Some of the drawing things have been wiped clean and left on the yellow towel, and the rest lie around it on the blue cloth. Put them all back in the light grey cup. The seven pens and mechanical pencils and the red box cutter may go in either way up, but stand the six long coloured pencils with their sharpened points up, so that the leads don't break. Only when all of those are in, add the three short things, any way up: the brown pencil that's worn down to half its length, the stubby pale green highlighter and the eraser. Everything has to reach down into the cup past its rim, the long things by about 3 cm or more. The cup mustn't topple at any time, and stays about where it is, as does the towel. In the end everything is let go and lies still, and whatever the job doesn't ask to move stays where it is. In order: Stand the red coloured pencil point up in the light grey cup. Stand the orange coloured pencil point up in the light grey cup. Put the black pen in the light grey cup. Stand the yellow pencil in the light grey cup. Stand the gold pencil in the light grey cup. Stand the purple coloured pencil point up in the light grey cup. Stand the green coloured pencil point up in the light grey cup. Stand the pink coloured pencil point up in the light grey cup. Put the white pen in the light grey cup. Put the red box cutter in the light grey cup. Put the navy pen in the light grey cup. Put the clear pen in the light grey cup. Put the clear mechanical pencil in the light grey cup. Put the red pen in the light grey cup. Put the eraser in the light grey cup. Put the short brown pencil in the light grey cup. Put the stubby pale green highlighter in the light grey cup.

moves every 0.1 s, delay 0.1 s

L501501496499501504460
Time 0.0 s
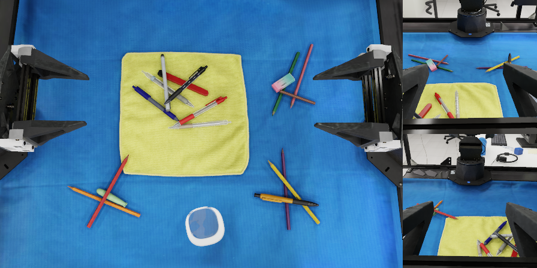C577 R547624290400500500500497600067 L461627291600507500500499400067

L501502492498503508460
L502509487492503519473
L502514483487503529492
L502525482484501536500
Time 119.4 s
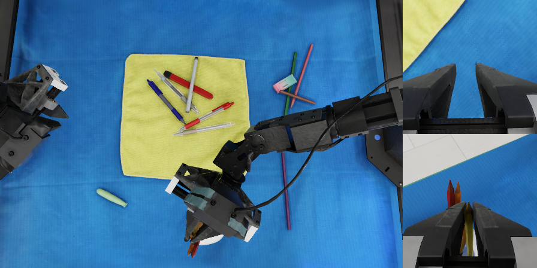C577 R500657240453558433415491551005 L442659290536593500431526432017

R503505500
R503504500
R503503500
R503503500
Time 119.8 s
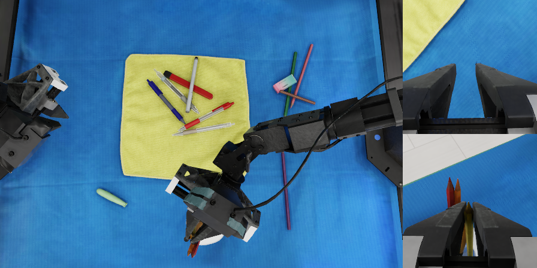C577 R501658240453558433415491551005 L442659290536593500431526432017

R504503500
R503502500
R502501500
hold
hold
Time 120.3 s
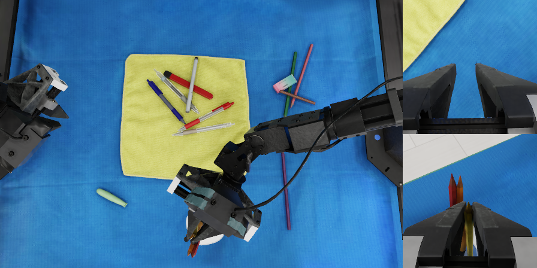C577 R501659240454558433415492551005 L442659290536593500431526432017

hold
R500499500500500501514
R500499500500500501511
R500498500500500500508
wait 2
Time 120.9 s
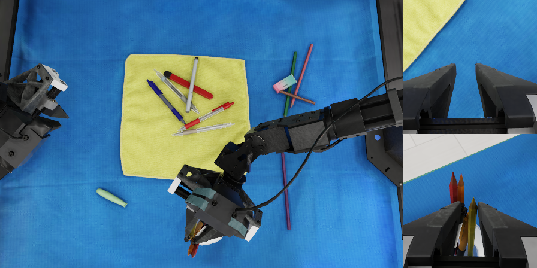C577 R501659240454559433414491551015 L442659290536593500431526432017

R499498500
R503493505
R508489511
R520487525495510487500
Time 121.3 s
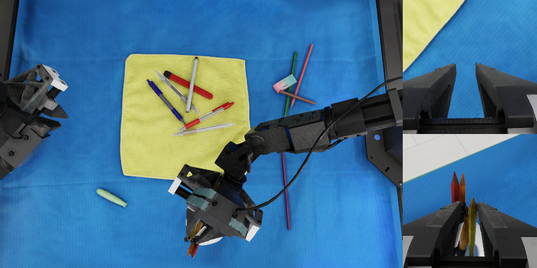C577 R503658240455558432414491550015 L442659290536593500431526432017

R530489537490520473500
R534497542488530462511
R536505540488533457511
R538512536489535456507
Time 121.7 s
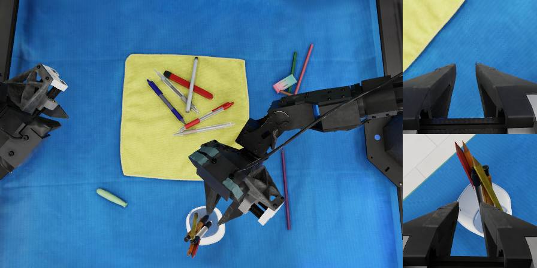C577 R513655251460567437440533573024 L442659290536593500431526432017

R540517535489536456500
R540522535491538458500
R539526535493539459500
R539530533494540459500
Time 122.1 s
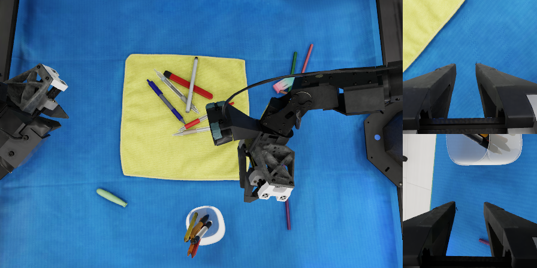C577 R527661262471577443506560580025 L442659290536593500431526432017

R539532532495541459500
R537534530497543460500
R536535529498543461500
R533537526500543462500
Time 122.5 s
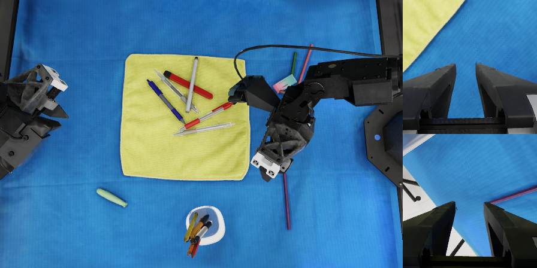C577 R539671271484586451572544554025 L442659290536593500431526432017

R531537524501544462500
R526538520502537468500
R523537517503529474500
R517531513503517484500
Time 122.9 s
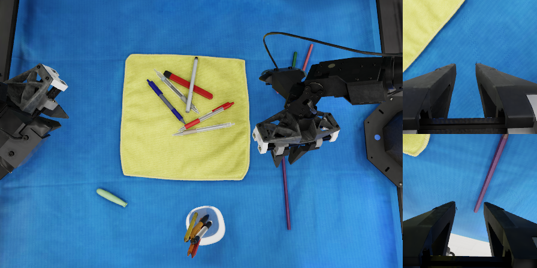C577 R547681278496590457599510511025 L442659290536593500431526432017

R512525509501509490500
R508517506500503495500
R506512505500502496500
R505508504500501497500
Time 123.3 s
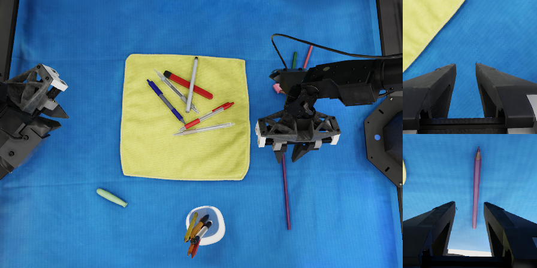C577 R549686279498591458600504504025 L442659290536593500431526432017

R505508503500501497500
R505507503
R505507503
R504506503
R502503502
